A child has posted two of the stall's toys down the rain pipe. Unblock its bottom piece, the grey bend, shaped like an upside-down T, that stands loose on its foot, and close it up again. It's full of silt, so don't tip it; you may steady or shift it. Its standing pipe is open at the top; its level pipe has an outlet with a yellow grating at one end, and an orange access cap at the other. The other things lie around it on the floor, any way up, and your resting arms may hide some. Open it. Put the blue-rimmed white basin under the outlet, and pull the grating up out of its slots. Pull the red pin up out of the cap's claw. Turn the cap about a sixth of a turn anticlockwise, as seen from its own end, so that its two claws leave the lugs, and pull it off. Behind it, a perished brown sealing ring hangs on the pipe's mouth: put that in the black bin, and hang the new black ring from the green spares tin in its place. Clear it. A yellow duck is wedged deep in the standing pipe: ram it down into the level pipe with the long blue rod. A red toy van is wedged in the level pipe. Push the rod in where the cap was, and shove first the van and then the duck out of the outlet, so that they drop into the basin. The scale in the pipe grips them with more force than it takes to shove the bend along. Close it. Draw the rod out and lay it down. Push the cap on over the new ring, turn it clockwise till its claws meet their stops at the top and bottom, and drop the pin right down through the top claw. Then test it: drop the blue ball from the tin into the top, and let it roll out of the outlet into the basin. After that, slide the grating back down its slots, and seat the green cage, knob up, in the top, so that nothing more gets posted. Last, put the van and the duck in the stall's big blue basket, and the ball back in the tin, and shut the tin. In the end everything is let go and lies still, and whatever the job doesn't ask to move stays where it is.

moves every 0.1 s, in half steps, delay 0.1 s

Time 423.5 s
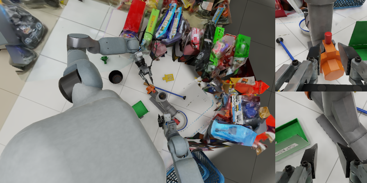C581 R535747250483585549598511514032e567649134 L524746301546538420414498450027e420669336

R442500542493528519500e508548549
R439506543490526517500 Le503488511
R457506528493516512500 Le502488513
R455510524491514511500e505534545
R452520525486520512500e507542562
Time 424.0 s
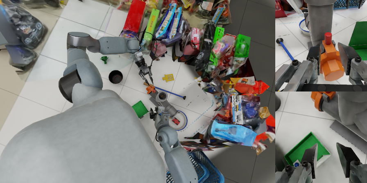C581 R522747259481586548597525493032e567661143 L524746301546538420414498450027e420668337

R451516527491512511500
R455522520487512511500
R444532515481518512500e495542570
R449524518485514510500e505526569
R454532507480510509500
